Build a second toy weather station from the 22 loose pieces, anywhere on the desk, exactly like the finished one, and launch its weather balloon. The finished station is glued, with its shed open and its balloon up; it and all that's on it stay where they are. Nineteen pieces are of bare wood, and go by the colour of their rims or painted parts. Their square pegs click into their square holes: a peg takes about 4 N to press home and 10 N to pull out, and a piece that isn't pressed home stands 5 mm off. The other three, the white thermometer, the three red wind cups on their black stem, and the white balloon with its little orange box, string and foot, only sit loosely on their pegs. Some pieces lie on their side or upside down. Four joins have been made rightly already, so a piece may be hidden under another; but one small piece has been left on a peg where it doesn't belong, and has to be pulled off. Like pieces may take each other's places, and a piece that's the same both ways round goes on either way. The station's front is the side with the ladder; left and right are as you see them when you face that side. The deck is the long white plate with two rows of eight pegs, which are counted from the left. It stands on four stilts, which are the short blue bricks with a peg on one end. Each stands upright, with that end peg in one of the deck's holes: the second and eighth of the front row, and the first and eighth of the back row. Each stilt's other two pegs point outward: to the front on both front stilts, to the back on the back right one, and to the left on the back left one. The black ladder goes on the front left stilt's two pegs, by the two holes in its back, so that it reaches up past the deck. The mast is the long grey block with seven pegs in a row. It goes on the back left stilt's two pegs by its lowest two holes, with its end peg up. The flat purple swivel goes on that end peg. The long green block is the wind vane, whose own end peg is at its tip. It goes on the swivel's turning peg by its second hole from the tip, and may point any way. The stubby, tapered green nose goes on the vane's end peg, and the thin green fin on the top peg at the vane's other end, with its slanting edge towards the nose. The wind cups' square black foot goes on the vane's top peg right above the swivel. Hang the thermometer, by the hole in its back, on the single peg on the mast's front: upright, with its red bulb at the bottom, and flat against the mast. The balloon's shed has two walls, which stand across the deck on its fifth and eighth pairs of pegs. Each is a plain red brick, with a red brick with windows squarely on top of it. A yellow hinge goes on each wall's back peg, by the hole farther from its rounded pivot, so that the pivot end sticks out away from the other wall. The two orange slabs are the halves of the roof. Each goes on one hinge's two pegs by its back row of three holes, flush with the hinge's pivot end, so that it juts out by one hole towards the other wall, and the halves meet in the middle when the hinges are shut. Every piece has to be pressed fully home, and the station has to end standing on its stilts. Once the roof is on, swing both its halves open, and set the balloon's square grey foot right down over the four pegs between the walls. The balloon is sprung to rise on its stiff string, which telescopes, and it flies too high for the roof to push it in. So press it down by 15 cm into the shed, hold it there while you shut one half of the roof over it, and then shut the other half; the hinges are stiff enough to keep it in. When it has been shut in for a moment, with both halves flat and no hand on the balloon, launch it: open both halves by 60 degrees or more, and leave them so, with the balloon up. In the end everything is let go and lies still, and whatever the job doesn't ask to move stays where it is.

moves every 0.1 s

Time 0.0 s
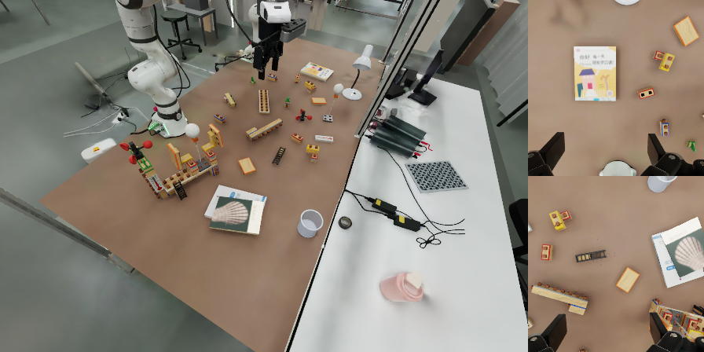C554 R504601432502600492448494415089e395553482 L605599658492600505446500416089e511551717

L495509492499503500466
L490519484498506500466
L481533472496511500466
L473544462495515500484
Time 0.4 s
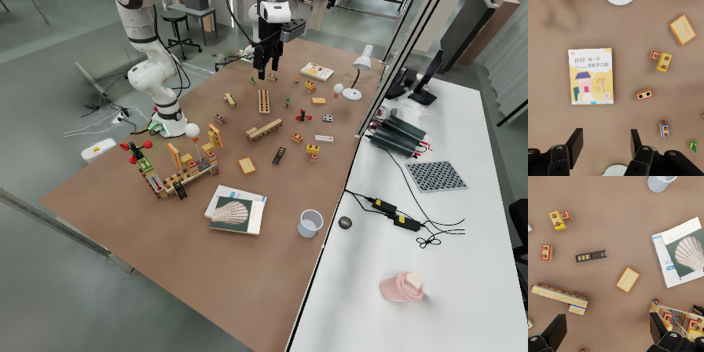C554 R504601432502600492448494415089e395553482 L603605654493600504442499419055e511551716

L464552456493518500500
L459556455492520500500
L456557456492520499500
L456556457492520499500
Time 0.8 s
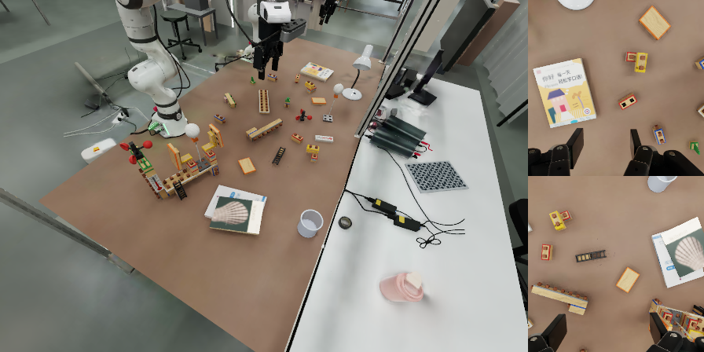C554 R504601432502600492448494415089e395553482 L594623638492600500427495431055e508551716

L456555457492520498500
L458555457492521498500
L459554457491521498500
L460554456491521498500
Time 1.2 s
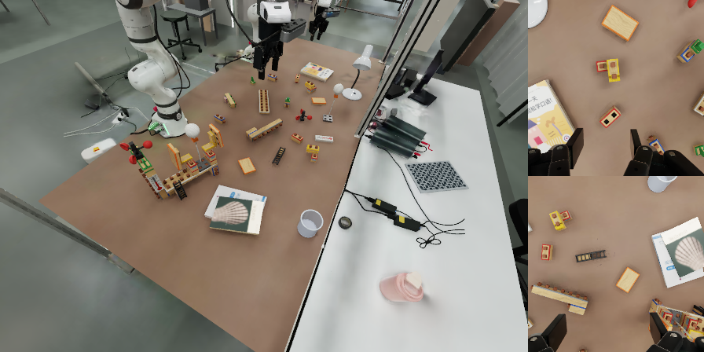C554 R504601432502600492448494415089e395553482 L583641623494600495415492449055e507551714

L461555455492520498500
L463557453492520499500
L463558450492520499500
L464559449492521499500
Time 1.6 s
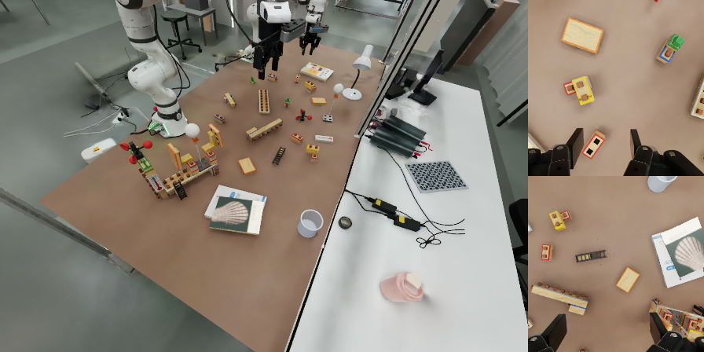C554 R504601432502600492448494415089e395553482 L572658609496599489406492467055e509552710

L465559448492521498500
L465558448493520498500
L466558448493520498500
L467558448493521497500
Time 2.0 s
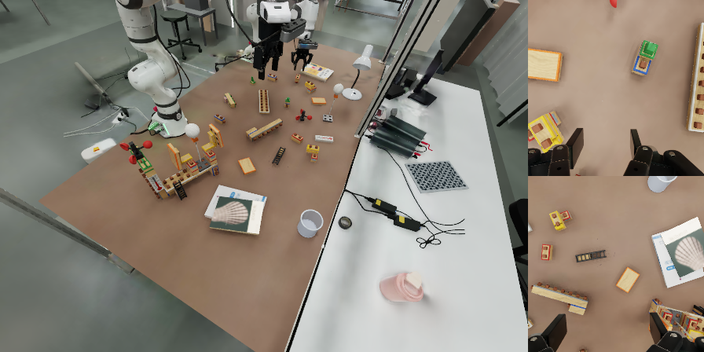C554 R504601432502600492448494415089e395553482 L561676594494598482401492487055e516556700

L469558450494521495500
L470557450494521495500
L473551453495519495500
L477545454495517496500
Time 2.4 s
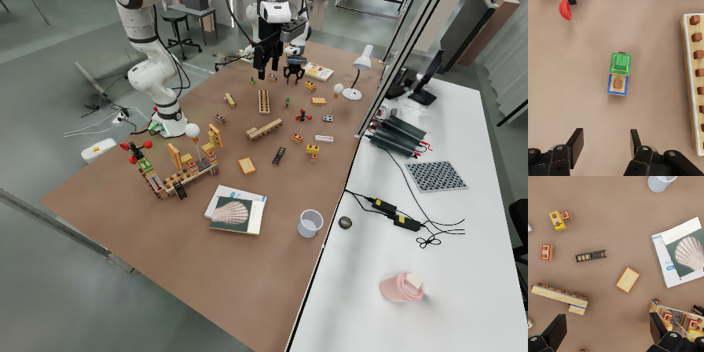C554 R504601432502600492448494415089e395553482 L551694582495597478400496507055e523563689

L486537461496513497500
L493531468497509497500
L501519478498506497500
L504509485498504497500
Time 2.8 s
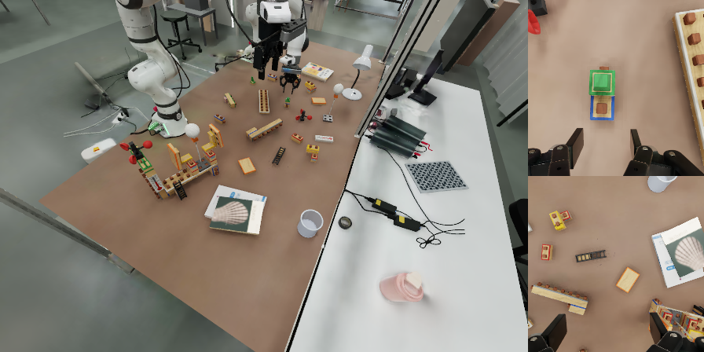C554 R504601432502600492448494415089e395553482 L547704574494597476401497515055e527569681

L505501490499503498500
L505497493499502498500
L505496494499502498500
L504496495499502498500
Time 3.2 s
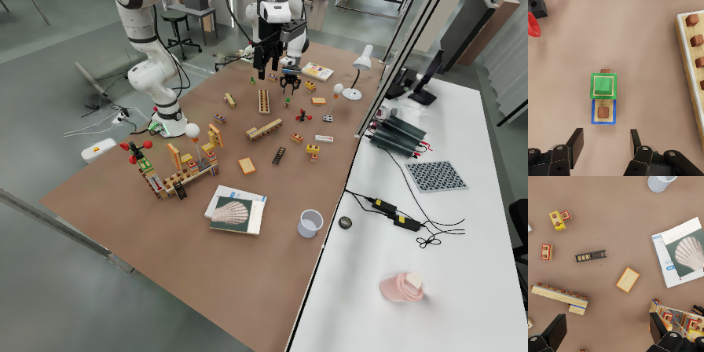C554 R504601432502600492448494415089e395553482 L547704573494597476401498515055e527570680

L504497495499502498500
L503497495499502498500
L503497495499502498500
L503497495499502498500
L503497495500502498500
L503497495500502498500
L503497496
L502498497
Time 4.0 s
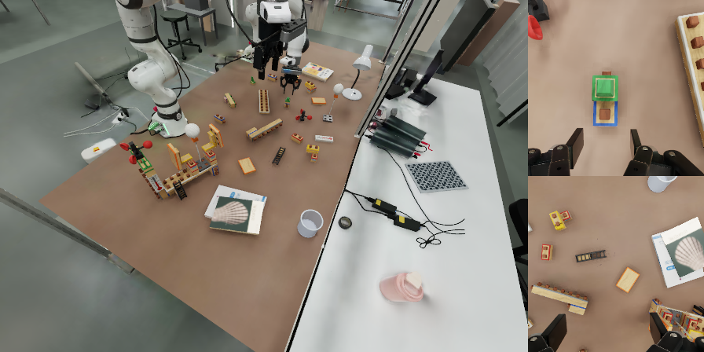C554 R504601432502600492448494415089e395553482 L547704573495597475401498515055e527570680

L502499497
L502499497
L502499497
L502499497
L502499497
L501499498
hold
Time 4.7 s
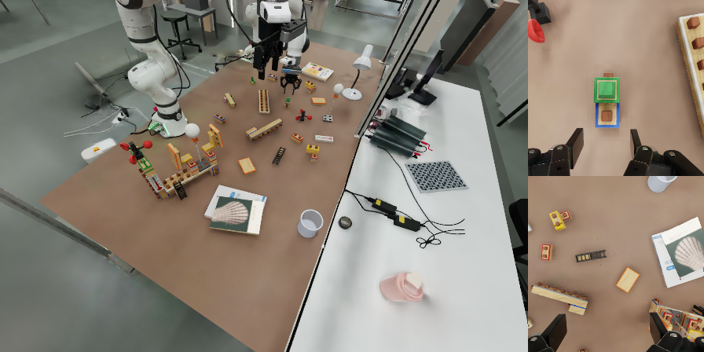C554 R504601432502600492448494415089e395553482 L548703572496597475401500516055e527570680

hold
hold
hold
L501509499
L501517496
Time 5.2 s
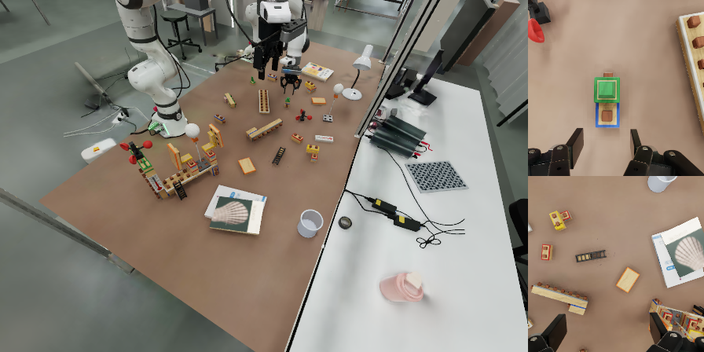C554 R504601432502600492448494415089e395553482 L548704572496597476401500517055e527570679

L500524494
L499528491
L499527489
L499523489
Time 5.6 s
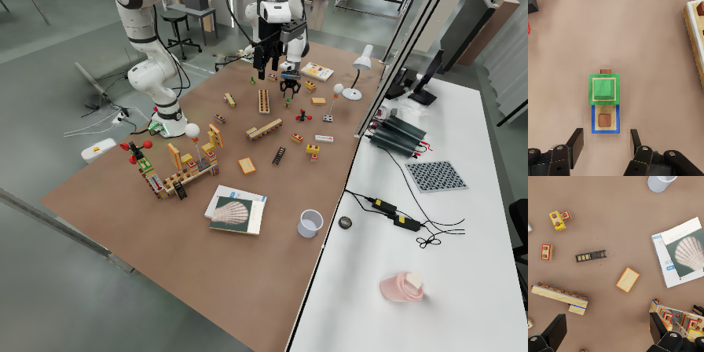C554 R504601432502600492448494415089e395553482 L548712572495597477402499518055e529574675

L500517490
L500512491498498500500
L500506493498497500500
L500503494498497500500
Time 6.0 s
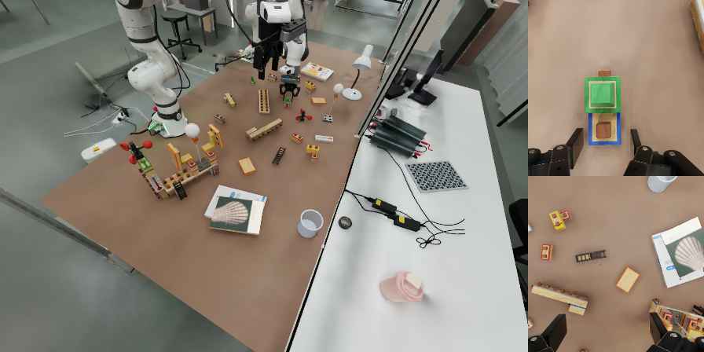C554 R504601432502600492448494415089e395553482 L548716570495597477402499519055e530577673

L500501495498497500500
L500500496498497500500
L500500496498497500460
L500500497498497500460
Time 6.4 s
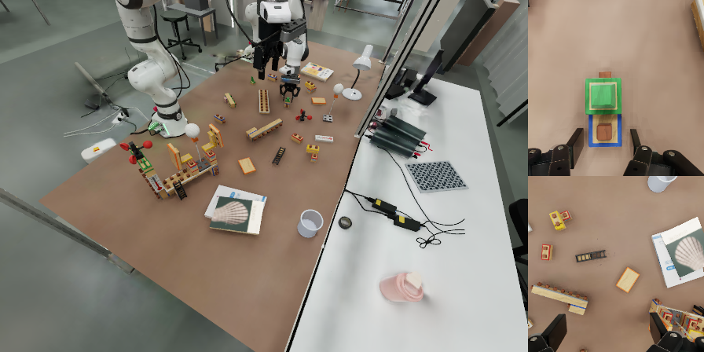C554 R504601432502600492448494415089e395553482 L548716570495597477402499518045e530578672

L500500497498497500460
L499500497498497500463
L499500497498497500468
L499500497498498500468
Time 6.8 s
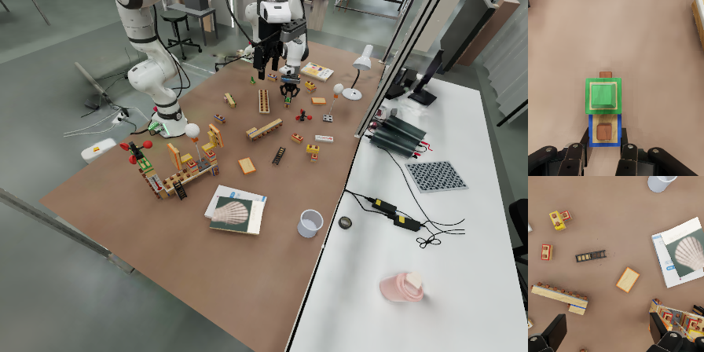C554 R504601432502600492448494415089e395553482 L548716570495597477402499518032e530578672

L499500497498498500468
L499500497498497500490
L499500497498497500490
L499500497498497500490
L499500497498497500490
L499495497498497500490
L499491499
L499484500
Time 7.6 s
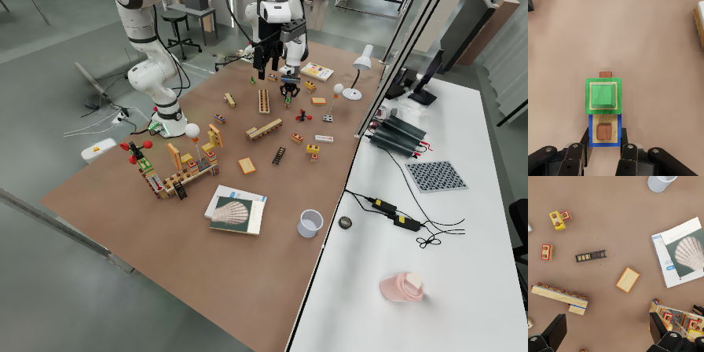C554 R504601432502600492448494415089e395553482 L548716569496597476401500517032e530578672

L499478501
L499472502
L498469503
L497472506
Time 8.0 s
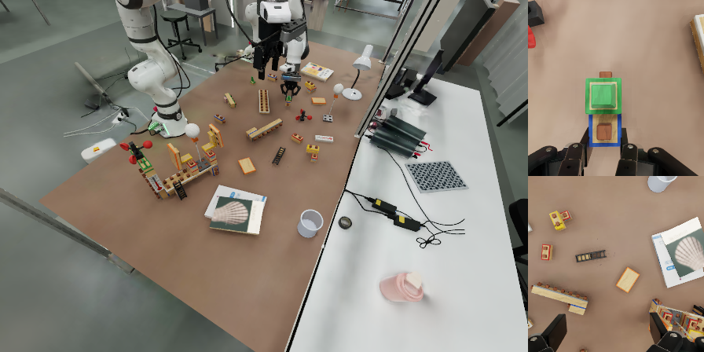C554 R504601432502600492448494415089e395553482 L549711567497597474401501517032e529576674

L497476508
L497483509
L496488510
L496491510502499502490
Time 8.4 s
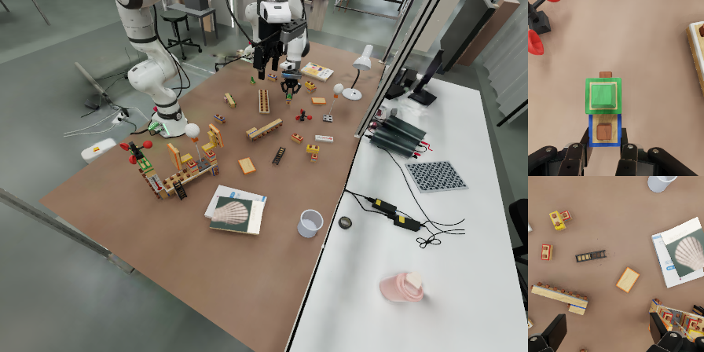C554 R504601432502600492448494415089e395553482 L549708567498597474401502517032e528574675

L496492510502499502490
L496492510
L496491509
L496491509
L496491509
L496491509
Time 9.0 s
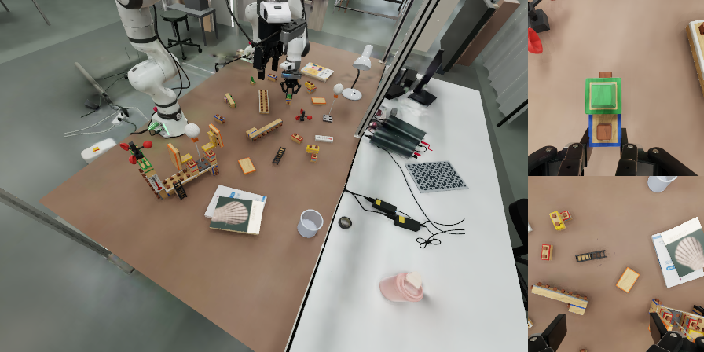C554 R504601432502600492448494415089e395553482 L549708567497597475401502517032e528574675

L496491509
L497492508
L498494508
L498497507
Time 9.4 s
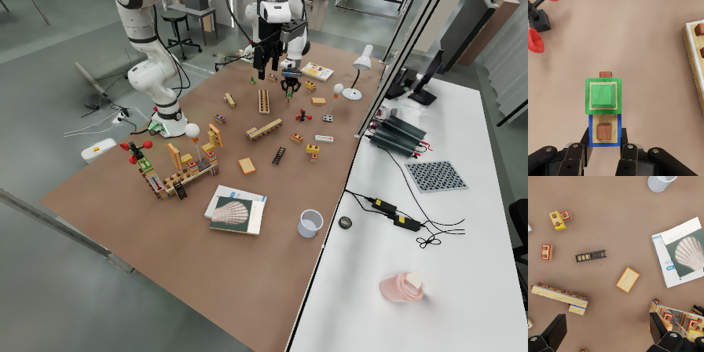C554 R504601432502600492448494415089e395553482 L548706568497597476401501517032e528573676

L498500506
L497501504
L497501504
L498500503
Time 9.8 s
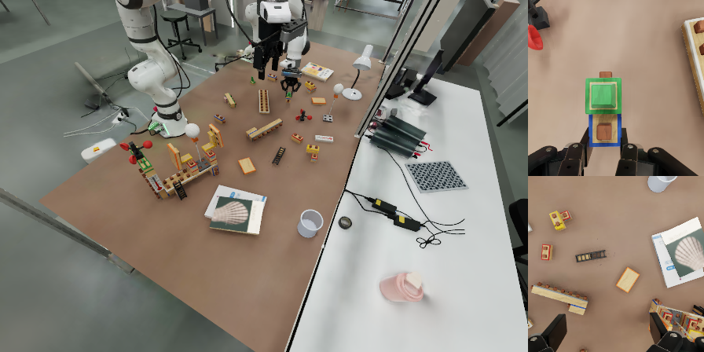C554 R504601432502600492448494415089e395553482 L548706569497597476401501517032e528573677

L498499502
L499499501
L498499501
L499499501
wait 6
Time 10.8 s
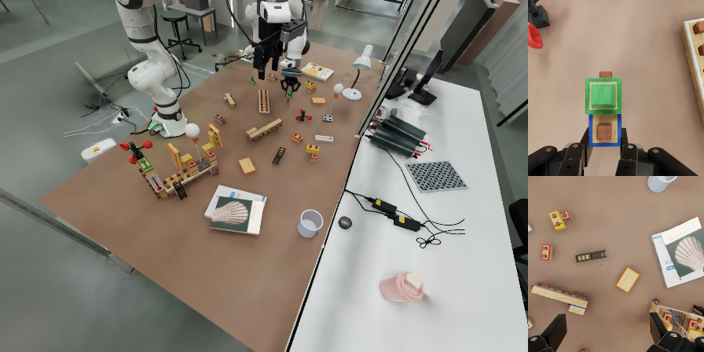C554 R504601432502600492448494415089e395553482 L548706569496597476401500516032e528572677

hold
hold
hold
R501508512504502499466 L498487497497501498490
R501516524508504498466 L495474494494500495490
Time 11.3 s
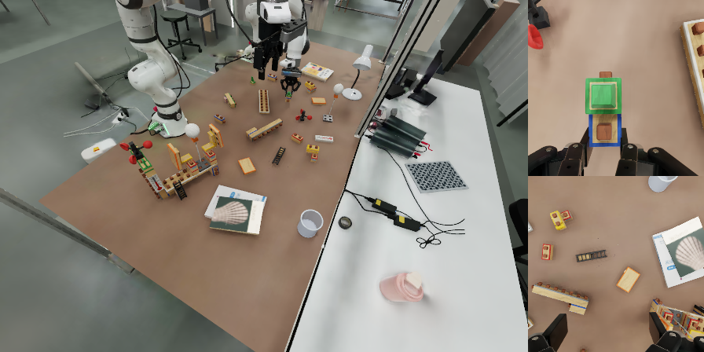C554 R505601433502600494448496415080e395553482 L548704569496597475401500516032e527571678

R502528542515508496467 L492452489490500491490
R502537556519511495483 L489436488487499488490
R500543567523513495500 L486423486486498485490
R497545573524514495500 L485416486485498483490
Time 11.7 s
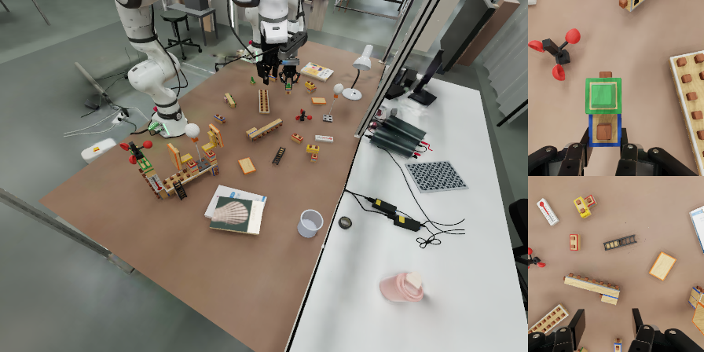C554 R508612449506599515441515421055e394552483 L545687563506593463402512514032e519564684

R494546576525515496500 L481415482483497481490
R493547577526515496500 L477418477482497481490
R493547577526515498500 L469438468482497482490
R492532553518511498500 L472463470486499487490
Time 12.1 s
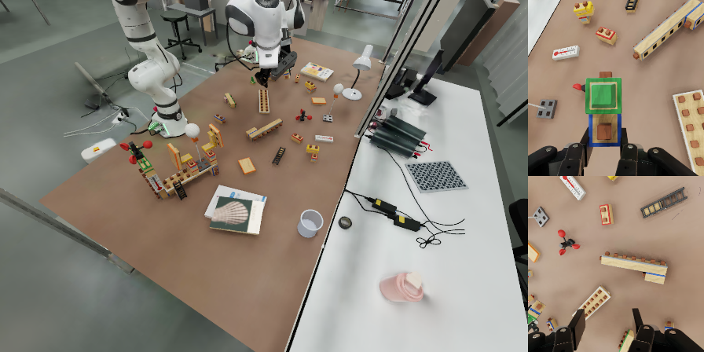C554 R509627471511591541432537436055e390551486 L538663557525582448406533507032e508557691

R492532553518511499500 L467477461486499488490
R494517536512509499500 L477488463490500491490
R495523546515510499500 L478501456489500490490
R496514534511508499500 L484510457490500490490
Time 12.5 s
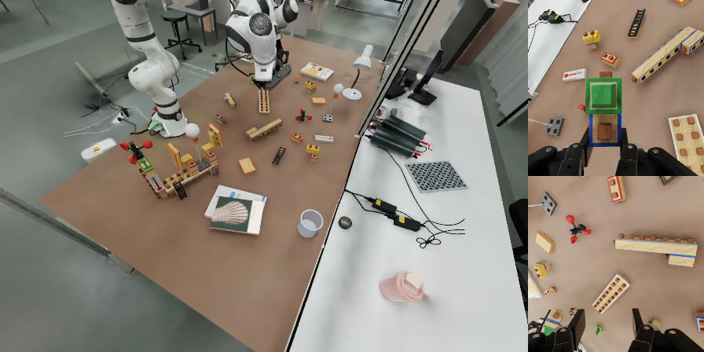C554 R508636483514583554428546448055e389551487 L529658551532573440409541502032e503558690

R497523546515509500500 L480523451488499487490
R496516534511507500500 L482523454490500488490
R497524545516508500500 L482533455489500487490
R499532555520509500500 L484542457488500486490
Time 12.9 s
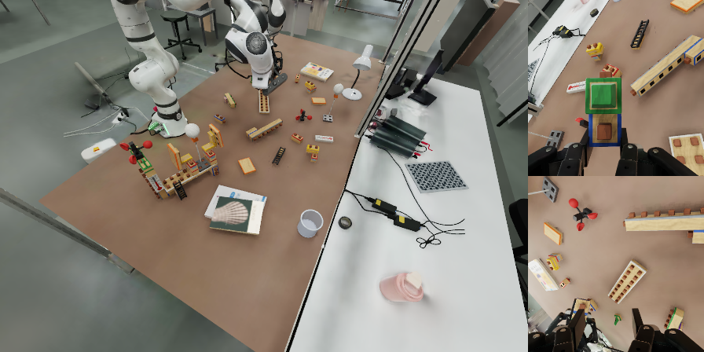C554 R508642496518574565423552462055e390551487 L523665544540564434413550496032e499562681

R500539563524509501500 L489544462488500487490
R501546565525509502500 L491543466489501489490
R503544558521507503500 L494528471492502492490
R505539551518506503500 L497513475495503495490
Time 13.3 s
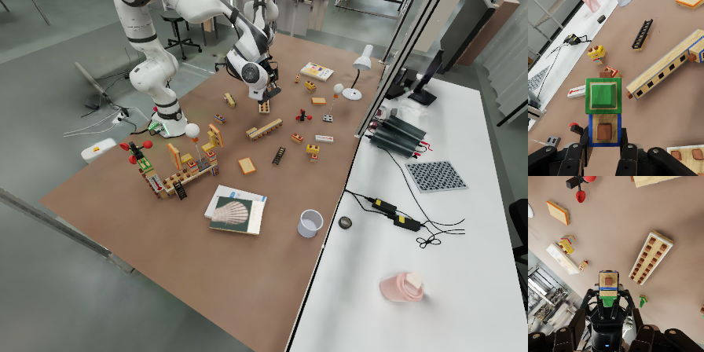C554 R508654516522556580419556482055e395552487 L521678540546555431418556490032e494569672

R507529540511504501500 L498502478496503496490
R509522533506502500500 L499495480496503497490
R507512521502502499500 L499496482496503497490
R506504511 L499498484497503497490
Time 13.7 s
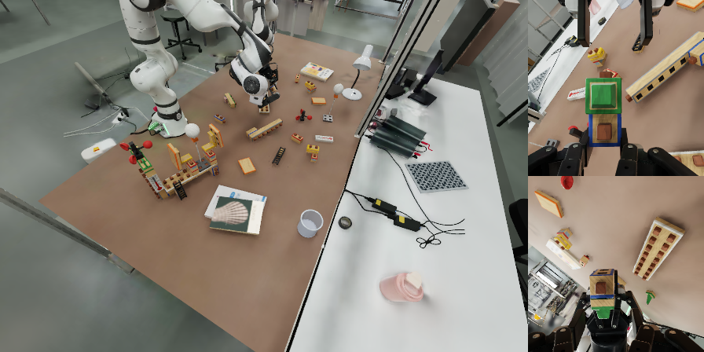C554 R509662525522551583418556487055e402554486 L520678539546554430418557490032e494570671

R505498504 L499499485497503497490
R504496501 L499500486497503497490
R504496501 L499500486497503497490
R504496501 L499500486497503497490
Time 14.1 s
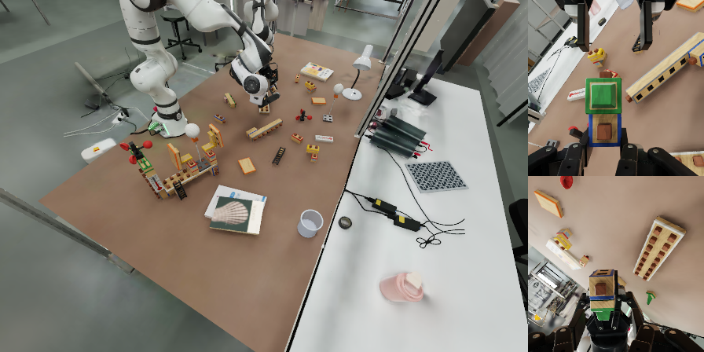C554 R509662526522551583418556488055e402554486 L520677539546554430418557490032e494570671

R504496501 L499500486498503497490
R504496501 L499500486498503497490
R503497501 L499500486498503497490
R501498501 L499500486498503497490
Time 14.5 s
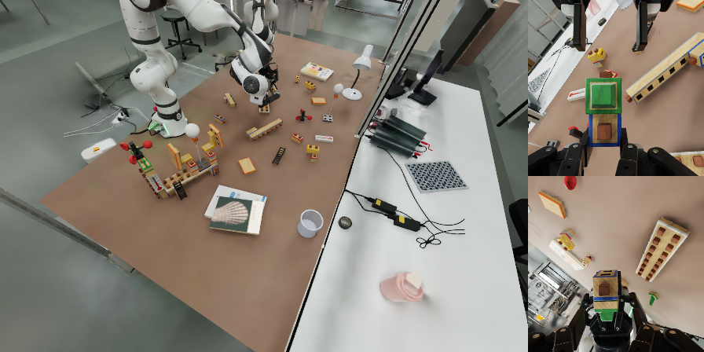C554 R510661526523550583418557489055e402554486 L520677539546554430418557490032e494570671

R500498501 L499500486498503497490
L500501487498502498490
L499503490
L499504493
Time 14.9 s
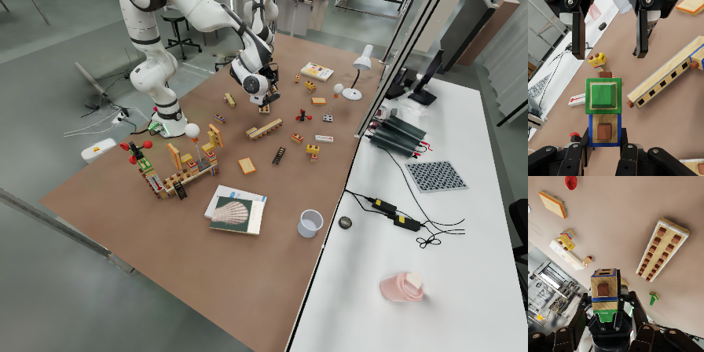C554 R510661526523550583418557489055e402554486 L521677536546552428419558490032e494571670

L498503495
L498501497
L498501497
L498501498
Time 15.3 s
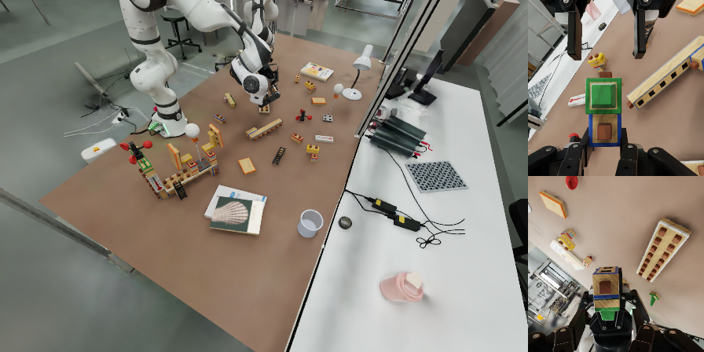C554 R510661526524550583419557489055e402554486 L521677536546552428419558490032e494571669

L498501498
L498501498
L498501498
R498501500 L498501498
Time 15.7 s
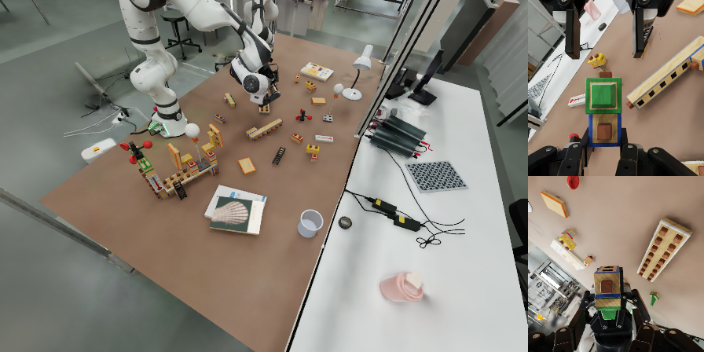C554 R511661526524550583419557489055e402554486 L521677536546552428419558490032e494571669

R498501500 L498501498
R498501500 L498501499
R498501500
hold
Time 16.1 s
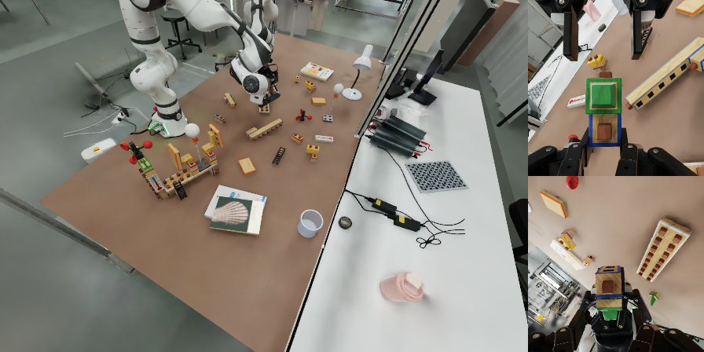C554 R510661526524550583419557489055e402554486 L520677535546552428419558490032e493571669

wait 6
R503504505501499500500
R505507510502498499500
R505507510
R506510512
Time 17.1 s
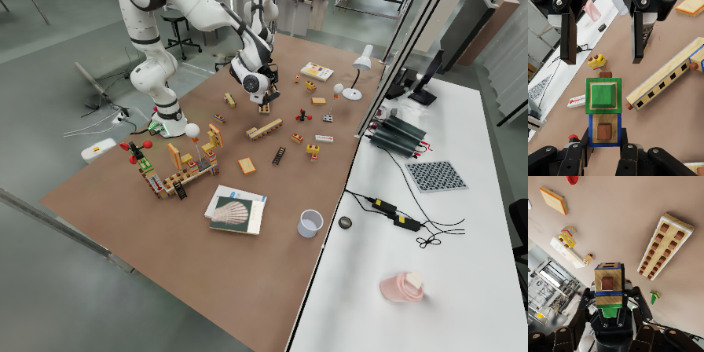C554 R510661528524549584419558489055e402554487 L520677535546552428419558490032e493572669

R507513511
R508514511
R507512508
R507511507
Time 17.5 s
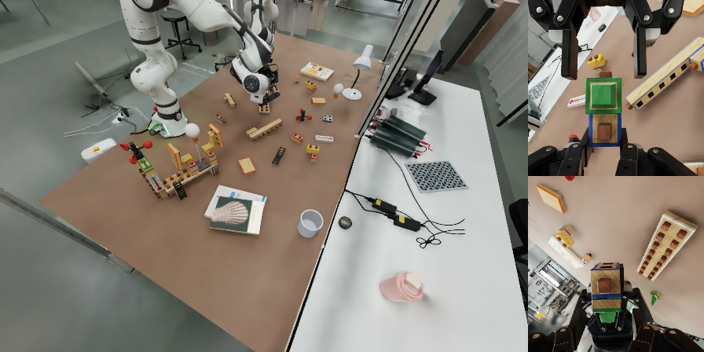C554 R510663531523549584419558488055e403554487 L520677535546552428419558490032e493572669

R508510507
R509510508
R509510508
R509510507
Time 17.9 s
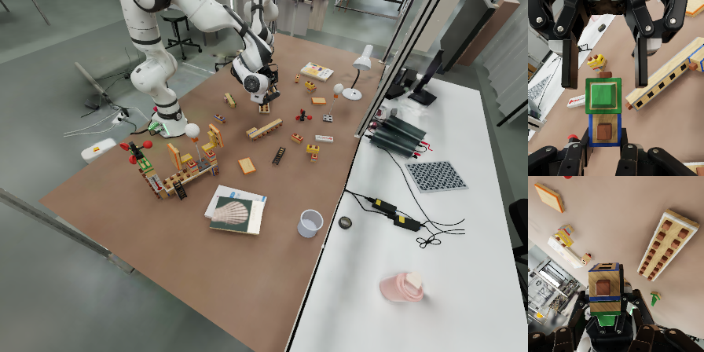C554 R510664533523549584419558488055e404555487 L520678535546552428419558491032e493572669

R509509505
R509508503
R509507502
R509506502
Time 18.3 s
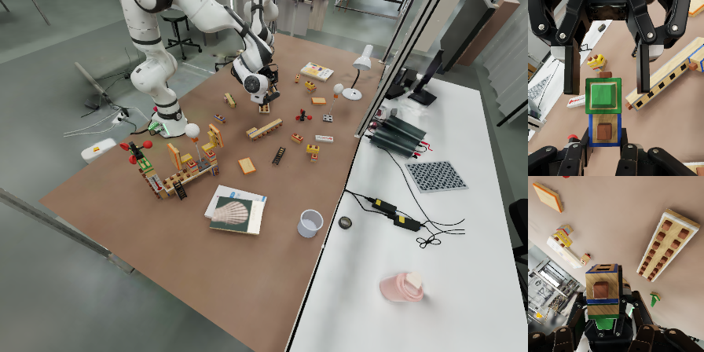C554 R511665534523549584419558488055e405555487 L520678535546552428419558491032e493572669

R509505502
R507504501
R505502500
hold
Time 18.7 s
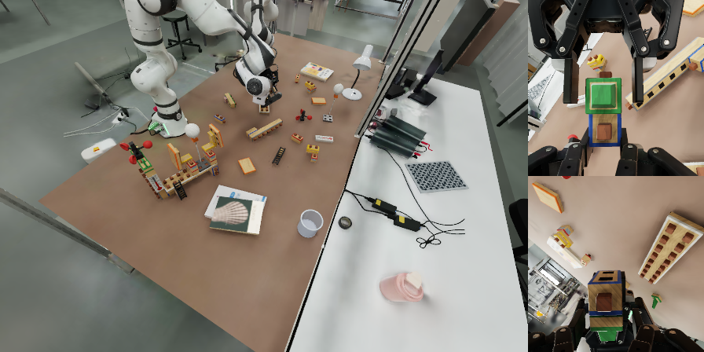C554 R513666534523549584419558488055e408556486 L520678535546552428419558491032e493572669

hold
R498497499
R498497499
R497497499
R497497499
R497497499
R497497500
R497497499
R497497499
R497498499
R497497499
R497497499
R497497499
R497498499
R497497499
R497498499
R497498499
R497498499500500500460
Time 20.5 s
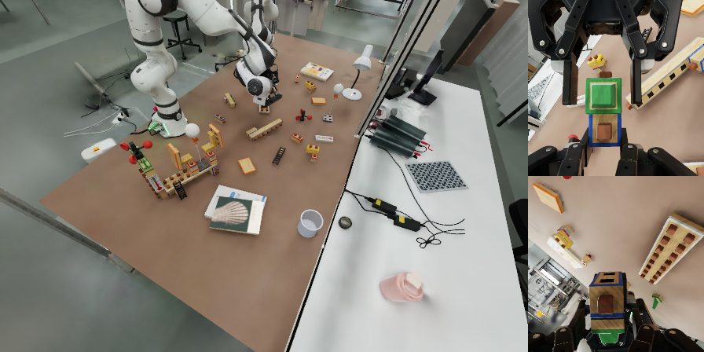C554 R513666534523548584419558488054e408556486 L520678535546552428419558491032e493572669

R497498499500500500460
R497498499500500500460
R497498499500500500462
R497498499500500500469
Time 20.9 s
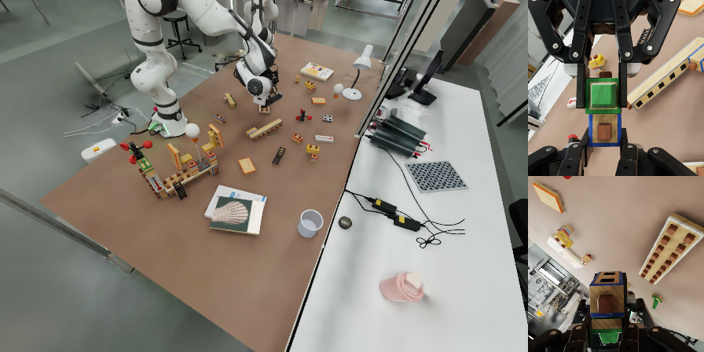C554 R513666534523548585419558488032e408556486 L520678535546552428419558491032e493571669

R497498499500500501469
R497498499500500501469
R497498499
R497498499
R497498499
R497498499
R497498499
R497498499
R497498499
R497498499
R497499499
R497499499
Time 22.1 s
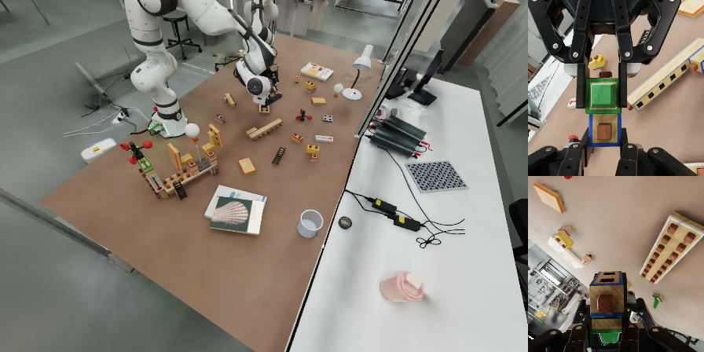C554 R513666534523548584419558489032e408556486 L520677535546552428419558491032e493571669

R497500500
R497500500
R497500500 L500502501
R497500500 L500502501
R497500500 L500502501
R497500500 L500502501
R498500500 L501502501
L501502501
R497498506500499499490 L508506503501499499490
R495495512501497499490 L515510505501498499490
R493494515501496499490 L519512506502497498490
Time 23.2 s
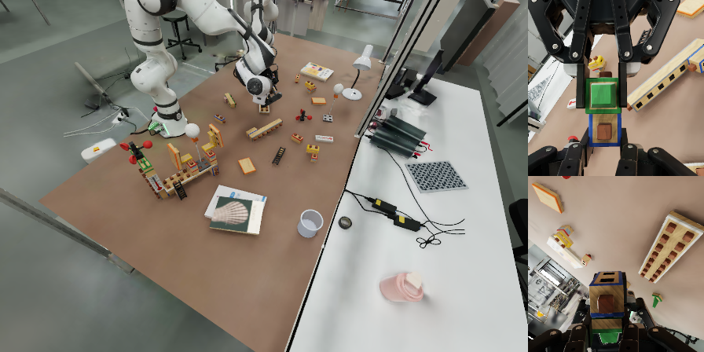C554 R513666534523549584419557489032e408556486 L520677535545552427419558491032e493571669

R492492519501496499490 L523515507502496499490
R492491520502497501490 L524516507502496499490
R493490521503498503490 L526517508502496499490
R492491522500498501490 L527517508502496498490
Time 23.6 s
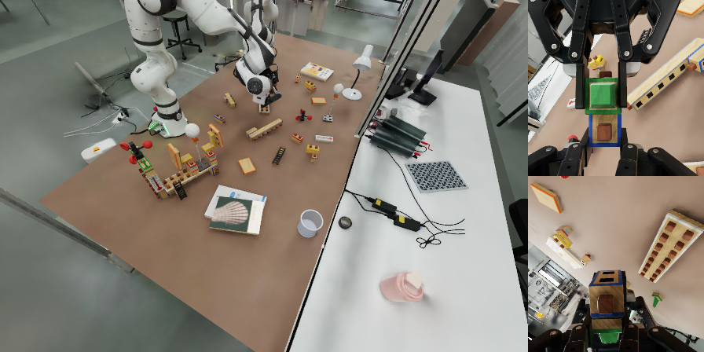C554 R513666535522549584418556489032e407556486 L520677535545552427419558491032e493571669

R491491523497497497490 L528517508503495498490
R489490523499494494490 L529518508503495498490
R487489522502490493490 L528518507503495498490
R485488522507490497490 L527518507503495498490
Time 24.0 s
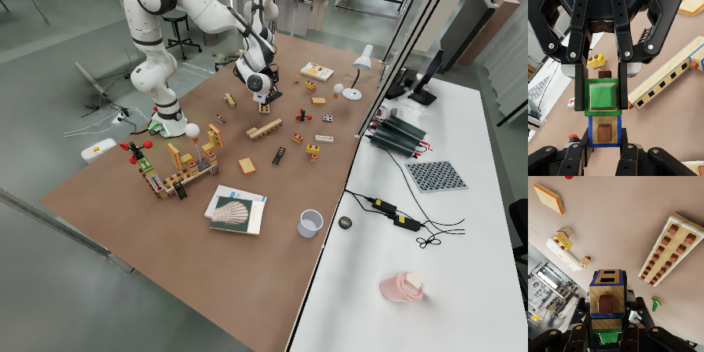C554 R513666536523551583420558487032e407556487 L521678536546552428419558491032e493571669

R486486521510490501490 L528519508503495498490
R488487522508494503490 L529519508503495498490
R491488522505498505490 L531520508503495498490
R492490522501498502490 L533520509503495498490
